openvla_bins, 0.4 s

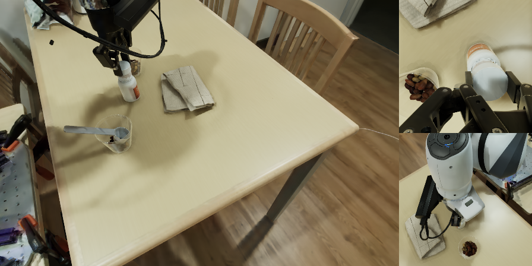R -208 -178 637, 0 61 79, -28 76 -59, 44. Camera 495, 0 -62 -78

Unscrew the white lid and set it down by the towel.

128 127 127 128 128 128 10
